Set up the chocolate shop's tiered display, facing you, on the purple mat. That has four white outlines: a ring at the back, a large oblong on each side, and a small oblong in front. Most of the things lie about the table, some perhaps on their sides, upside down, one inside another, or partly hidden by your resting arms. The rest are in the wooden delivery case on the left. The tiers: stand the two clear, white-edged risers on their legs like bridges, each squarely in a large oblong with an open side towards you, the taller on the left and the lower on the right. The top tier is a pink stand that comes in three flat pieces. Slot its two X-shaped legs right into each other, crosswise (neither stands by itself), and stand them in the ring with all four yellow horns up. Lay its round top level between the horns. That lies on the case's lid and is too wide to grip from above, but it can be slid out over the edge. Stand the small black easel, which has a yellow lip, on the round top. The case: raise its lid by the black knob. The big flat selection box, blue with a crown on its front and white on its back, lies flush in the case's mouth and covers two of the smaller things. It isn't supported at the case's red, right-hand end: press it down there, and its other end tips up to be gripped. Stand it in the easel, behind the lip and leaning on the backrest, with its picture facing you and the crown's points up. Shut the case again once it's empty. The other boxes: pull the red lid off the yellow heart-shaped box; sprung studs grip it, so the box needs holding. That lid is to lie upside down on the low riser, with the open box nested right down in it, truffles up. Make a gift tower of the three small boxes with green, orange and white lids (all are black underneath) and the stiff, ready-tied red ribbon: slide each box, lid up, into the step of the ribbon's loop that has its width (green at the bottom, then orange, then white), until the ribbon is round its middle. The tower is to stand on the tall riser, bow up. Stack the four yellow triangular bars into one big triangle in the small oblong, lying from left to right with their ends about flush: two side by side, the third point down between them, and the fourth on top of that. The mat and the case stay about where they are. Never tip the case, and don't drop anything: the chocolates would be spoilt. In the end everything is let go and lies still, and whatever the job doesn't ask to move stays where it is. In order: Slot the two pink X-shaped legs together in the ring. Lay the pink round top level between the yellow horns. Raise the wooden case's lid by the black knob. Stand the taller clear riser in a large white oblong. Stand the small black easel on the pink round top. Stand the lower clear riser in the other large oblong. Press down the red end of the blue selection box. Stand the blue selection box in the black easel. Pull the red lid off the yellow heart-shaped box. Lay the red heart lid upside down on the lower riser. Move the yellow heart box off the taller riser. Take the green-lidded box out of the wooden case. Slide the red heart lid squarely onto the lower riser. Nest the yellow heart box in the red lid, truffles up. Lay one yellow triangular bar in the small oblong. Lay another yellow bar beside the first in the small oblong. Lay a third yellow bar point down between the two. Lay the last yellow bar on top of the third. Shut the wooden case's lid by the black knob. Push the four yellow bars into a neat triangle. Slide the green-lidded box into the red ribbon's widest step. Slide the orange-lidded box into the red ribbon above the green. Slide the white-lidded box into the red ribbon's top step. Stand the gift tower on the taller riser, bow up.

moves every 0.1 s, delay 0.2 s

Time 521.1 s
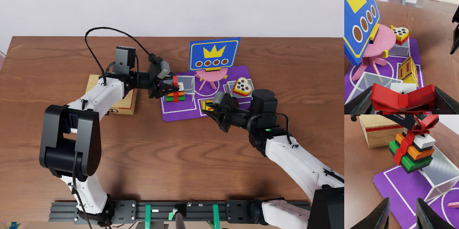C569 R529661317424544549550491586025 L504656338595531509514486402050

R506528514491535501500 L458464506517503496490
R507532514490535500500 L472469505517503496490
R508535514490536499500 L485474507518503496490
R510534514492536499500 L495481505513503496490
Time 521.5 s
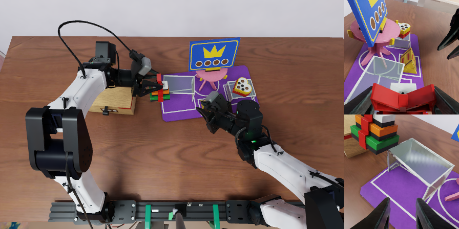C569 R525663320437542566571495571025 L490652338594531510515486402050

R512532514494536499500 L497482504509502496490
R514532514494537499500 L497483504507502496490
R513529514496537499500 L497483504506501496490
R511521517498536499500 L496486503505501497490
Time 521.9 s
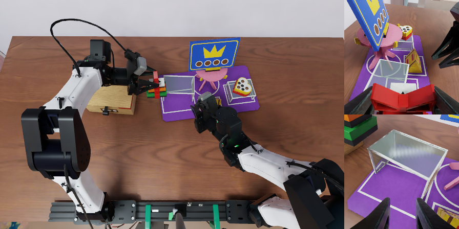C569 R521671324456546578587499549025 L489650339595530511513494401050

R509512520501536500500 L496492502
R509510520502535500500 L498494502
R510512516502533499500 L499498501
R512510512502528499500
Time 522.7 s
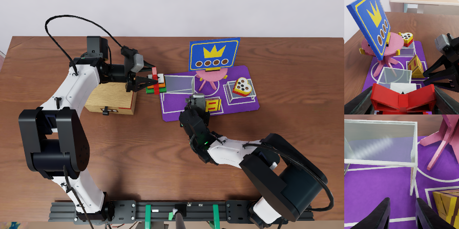C569 R520680331498549587600500502025 L488646340596526511512499401050

R507506512502506498500
R508506510501505497500
R508505508501505497500
R507504506501505497500
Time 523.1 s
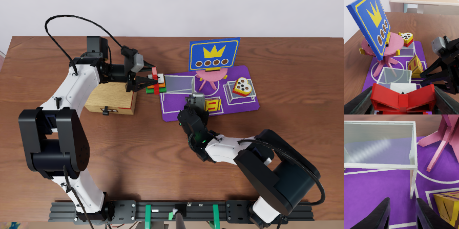C569 R520681332499548588600501500025 L488646340596526511512499401050

R507504505501504497500
R507504505501504497500
R507504505500504497500
R507504504500504497500
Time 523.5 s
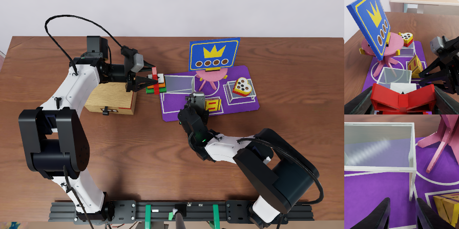C569 R520682333500548588600501500025 L488646340596526511512499401050

R505501502500503498500
R504502500
R502502500
hold
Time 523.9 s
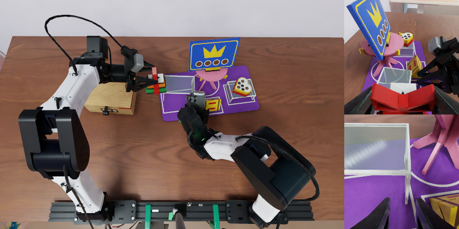C569 R522682334503547588600499497025 L488646340596526511512499401050

hold
hold
hold
R501502505
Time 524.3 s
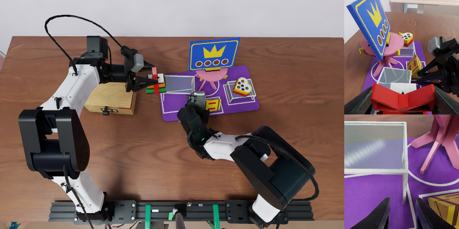C569 R522682334504548588600498496025 L488646340596526511512499401050

R503504511500499502500
R502504510
R498504509500497501500
R494503508501496501500
R494503509501496501500
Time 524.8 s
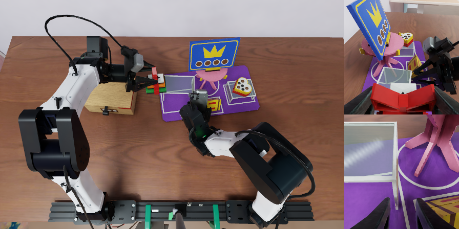C569 R525684337506548588600499494025 L488646340596526511512499401050

R495504507500497501500
R495503507500497501500
R494502507500497501500
R495502508
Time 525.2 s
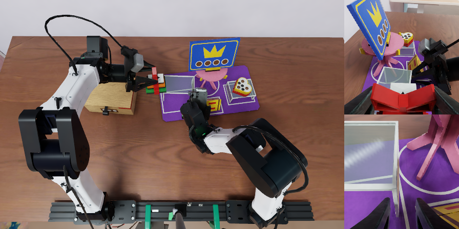C569 R524685340505548588600499495024 L488646340596526511512499401050

R495502507
R495501504
R495500501500497501500
R495499501501497501500
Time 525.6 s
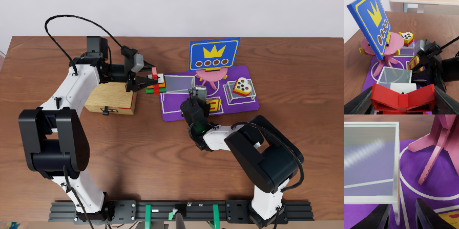C569 R524687342505548588600499495024 L488646340596526511512499401050

R495499501
R496499500
R497501499
R498500499
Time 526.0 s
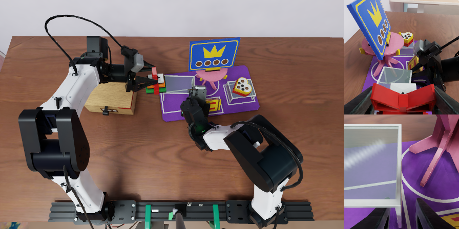C569 R524686342504547588600500496024 L488646340596526511512499401050

hold
hold
hold
hold
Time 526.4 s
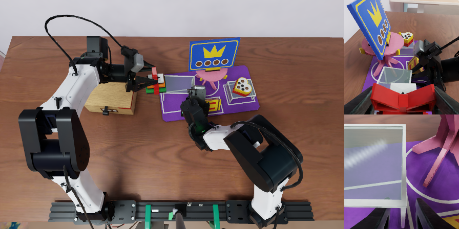C569 R523686342502547588600500497024 L488646340596526511512499401050

R501501499499500500476
R501501499499500500476
R501501499500501500494
hold
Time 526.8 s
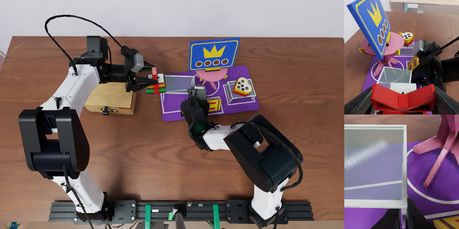C569 R523686342502547588600500497005 L488647340596526511512499401050

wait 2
R501499498500500500498
R501496497
R501496494500497500498
R502496491500494500498
R502496489500492500498
R502496488500491500498
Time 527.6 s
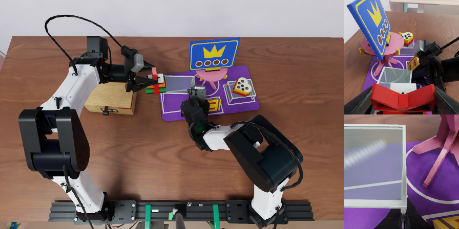C569 R523686342502547588600500498003 L488647340596526511512499401050

R501496489500491500498
R500496489500490500498
R499496491500492500498
R499497492500493500498
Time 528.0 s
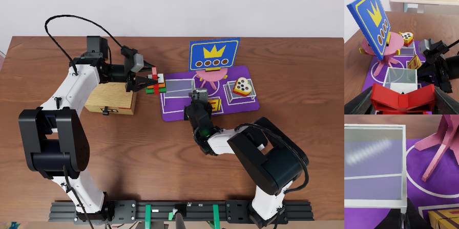C569 R524686339495547588600500505003 L488647340596526511512499401050

R499498492500493500498
R500500493500494500498
R500502494500496500498
R499502495499497500498
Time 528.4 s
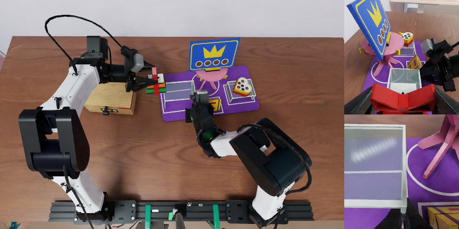C569 R524686337491546588599500511003 L488647340596526511512499401050

R499502496
R500501496
R500501496
R500501496
R500501496
R500501496
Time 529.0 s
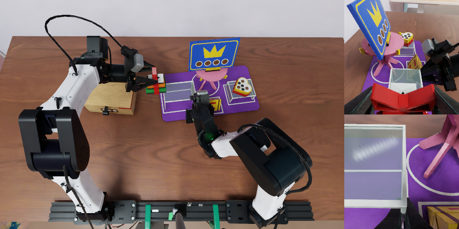C569 R524686337490546588599499512003 L488647340596526511512499401050

R500501497
R500501498
hold
hold
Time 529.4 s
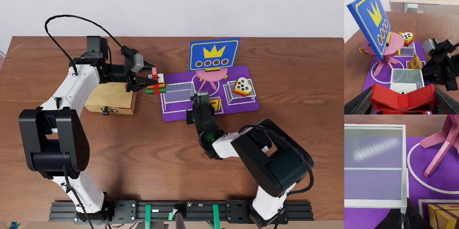C569 R524686336488546588599500513003 L488647340596526511512499401050

hold
R500501500500500500520
R500501500500500500520
R500500501500500500513
R499496504
R500496504
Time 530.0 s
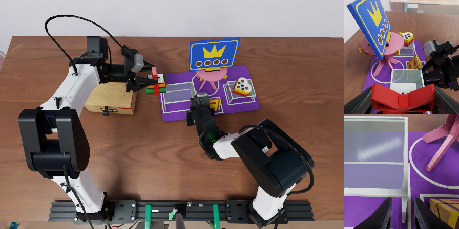C569 R524687335487548587599500515022 L488647340596526511512499401050

R500496504
R500494500
R501492496
R501490492
R503488488
R503486484 L510500499
R502485481 L519500499
R502482478 L526502496497499499490
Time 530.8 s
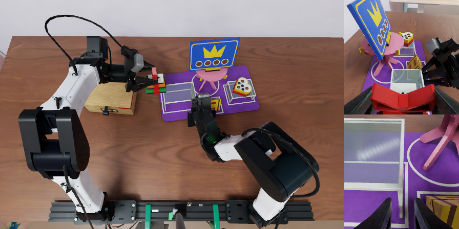C569 R525686333487548587599500515022 L488646340596526512512500401050

R503481476 L533504489493500499490
R511474478500500500500 L534500486491500500490
R519469482498499500500 L531494488493499500490
R515472490 L522491489496498500490
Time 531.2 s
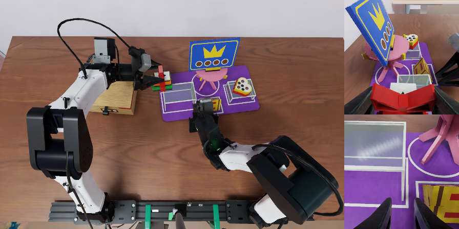C569 R526681326487549586599499516022 L495649343596525513513503401050

R515471492500496501500 L520492490497498500490
R518477487496494498500 L522493490497498500490
R514479489498494499500 L519494490
R510475492500493500500 L517497489
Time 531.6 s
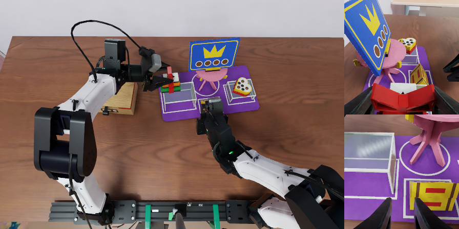C569 R533672321487552584599499516022 L501649342596524513513500401050

R511482489497493498500 L513498491
R512479491497493499500 L513499492
R504478497501494501500 L511498492
R500477500502494501500 L509500492
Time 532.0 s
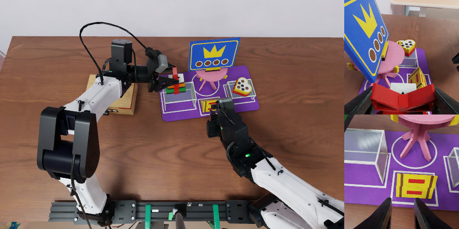C569 R539667317485557581598498519022 L506650342596524513514498401050

R500478500502495500500 L507502492
R501476501502496501500 L507503492
R500476503503496501500 L507504492
R500478504503496501500 L507504492
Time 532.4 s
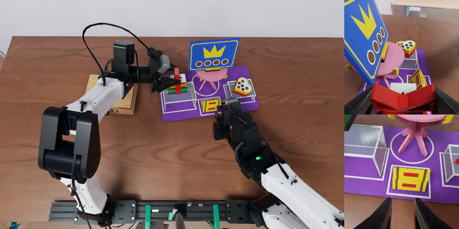C569 R542664314483560578597498522022 L507650342596524513514498401050

R500479503503496501500 L507505493
R500479503503496501500 L507506492
R500479503503496501500 L507507493
R499481503503497501500 L507507492
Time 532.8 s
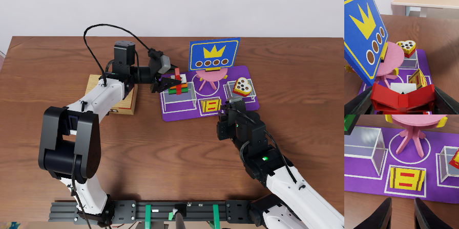C569 R544661313482560578597498524022 L507650342596524514514499401050

R497483504503497501500 L506507493
R496485505503498501500 L506507493
R496486505503498501500 L506506493
R497487505503499500500 L506506493
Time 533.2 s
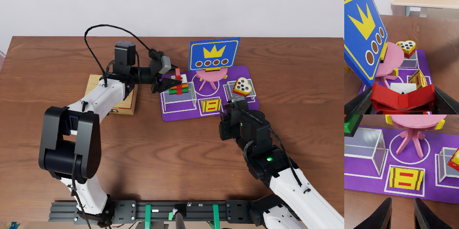C569 R545659313481561577597499525022 L508650341596524514514499401050

R497487505503499500500 L506506493
R498489504503499500500 L504504494
R498494502 L502500497
R499498500 L500498499
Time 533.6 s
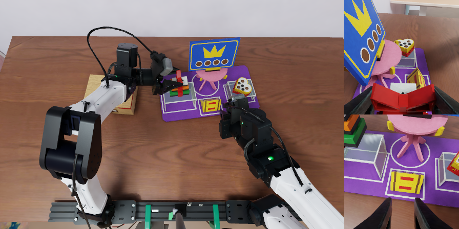C569 R544657314480559578597499526022 L509652340596525513514497401050

L500496500
L500496499
L500496499
L500496499
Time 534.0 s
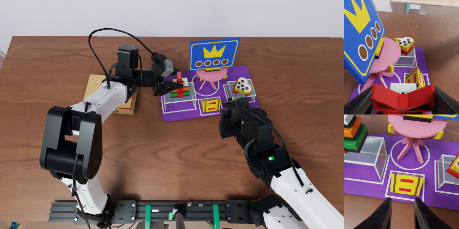C569 R544656314480559578597498526022 L509653340596525513515497401050

L500496499
L500496499
L500496499
L500496500
L500498500
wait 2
L501503500
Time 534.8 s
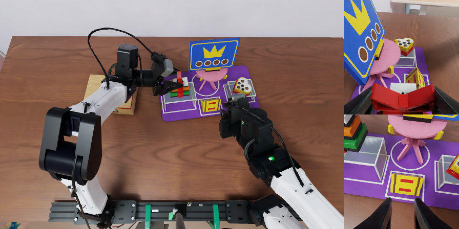C569 R544656314480559578597498526022 L509652340596525513515498401050

L502507500
L502509500
L501512500
L501515500
L501515500
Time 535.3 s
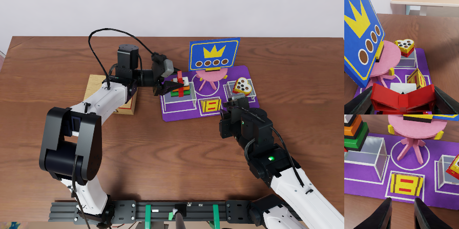C569 R544656314480559578597498526022 L510652340596524514514500401050

L501518500497500501490
L500520501496500501490
L500519501496500501490
L500519501496500501490
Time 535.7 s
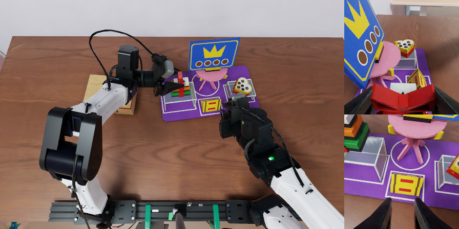C569 R544656314480559578597498526022 L510652340596524514514502401050

L500519501496500501490
L500519501496500501490
L500519501496500501490
L500519501496500501490
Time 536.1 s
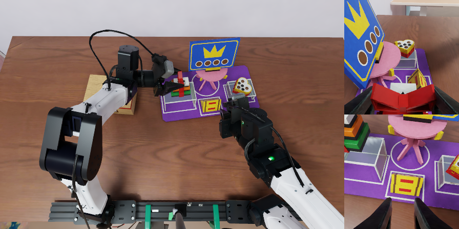C569 R544656314480559579597498526022 L510652340596524514514502401050

L500517501496500501490
L499512500
L500505500
hold
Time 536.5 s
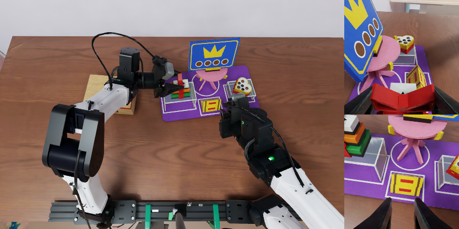C569 R544656314480559579597498526022 L510656340596525513514499401050

hold
hold
L500500501500500500540
L500500501500500500540
L500500501500500500534
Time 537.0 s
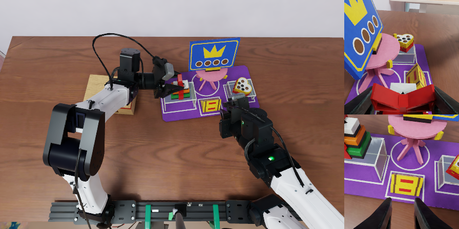C569 R544656314480559579597498526022 L510657340596525513514498401054

L500500501500500500505
hold
hold
hold
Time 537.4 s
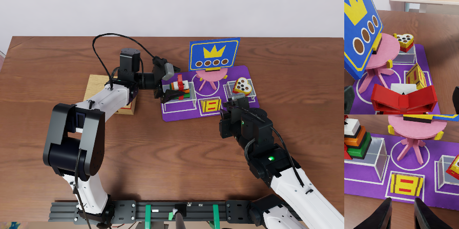C569 R544656314480559579597498526022 L510657340596525513514498401091

hold
L495497500
L490495499
R500500500500500500540 L486492498
R500500500500500500540 L483488499
R500500500500500500540 L476482500504500499500
R500500500500500500531 L472475499505500499500
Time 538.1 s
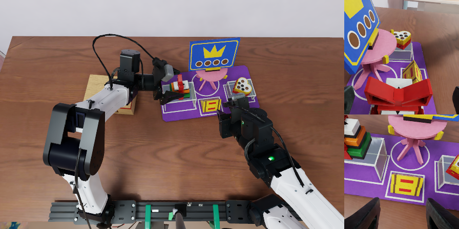C569 R544656314480559579597498526052 L509659338596526511513495401091

R500500500500500500518 L468466499508500498500
L465457500511501498500
L469457490512494500500
L474461481513487503500
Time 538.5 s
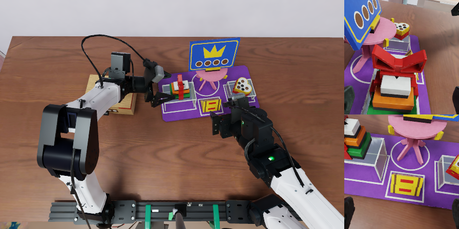C569 R544656314480559579597498526091 L500659336595529510514486402091

L477470467505481505500
L476482466497476507500
L473492469493473507500
L471495472493471508500
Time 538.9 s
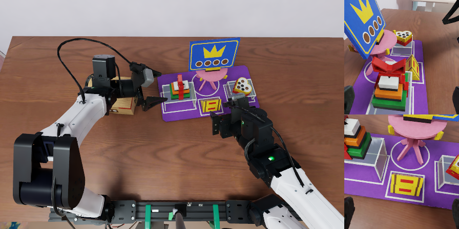C569 R544656314480559579597498526091 L494649329593528523524500403091

L472495475493471507500
L473495480495473507500
L476499484494476505500
L482503491495483504500
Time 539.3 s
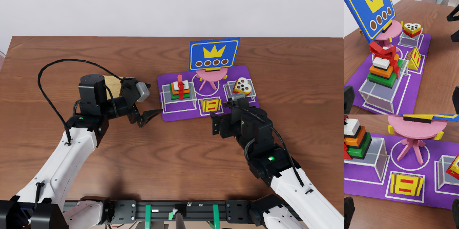C569 R544656314480559579597498526091 L488645317583536542546499411091

L485504492495485503500
L487504491496487503500
L488502489497488503500
L490501490498489503500
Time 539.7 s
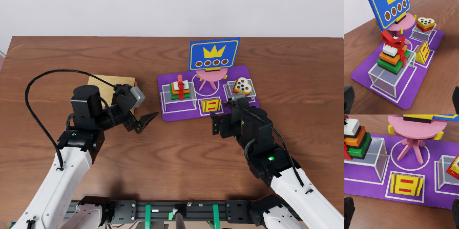C569 R544656314480559579597498526091 L483644314574541553559498419091

L490502490498490502500
L491503491498491502500
L491503491497491502500
L492503491497492502500
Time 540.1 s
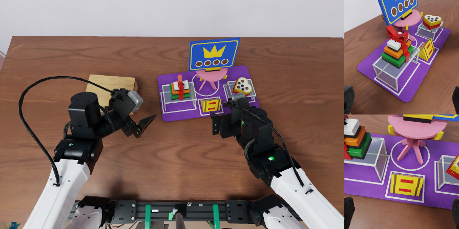C569 R544656314480559579597498526091 L481643311569543559565499424091

L493503493498493502500
L494504496499495501500
L495505497499496501500
L496506497498496501500
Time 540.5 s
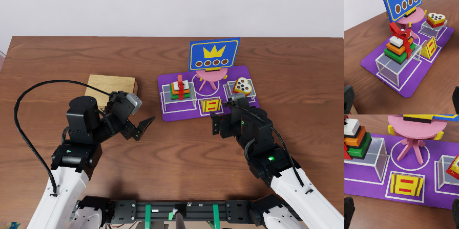C569 R544656314480559579597498526091 L480643309566544561568500427091

L496504497499496500500
L496504497499496500500
L497502498
L498500499
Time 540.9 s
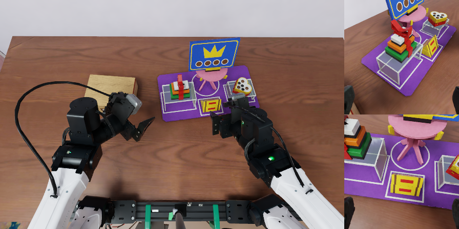C569 R544656314480559579597498526091 L480644309564545562570499428091

hold
hold
hold
hold
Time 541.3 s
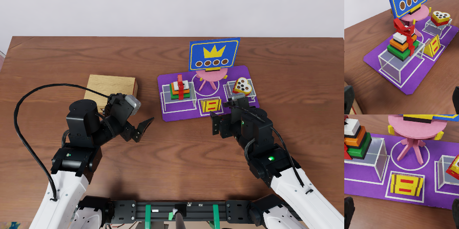C569 R544656314480559579597498526091 L479644308563545563571499430091

hold
hold
hold
hold
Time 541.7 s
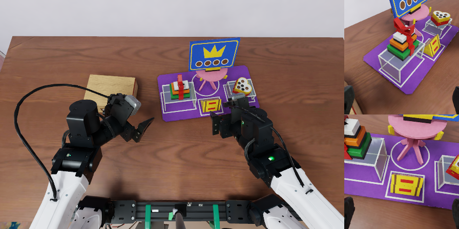C569 R544656314480559579597498526091 L479644308563545563571499430091

hold
hold
hold
hold
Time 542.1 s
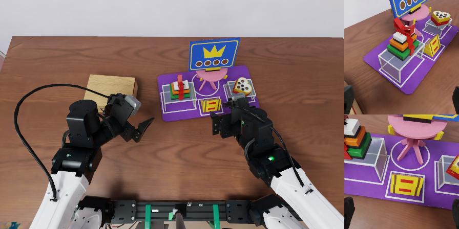C569 R544656314480559579597498526091 L479644308563545563571499430091

hold
hold
hold
hold
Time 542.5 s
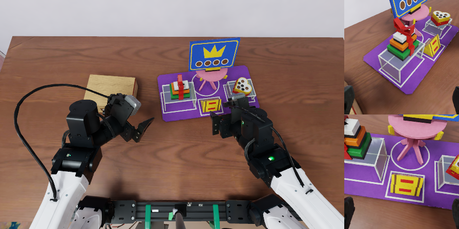C569 R544656314480559579597498526091 L479644308563545563571499430091

done
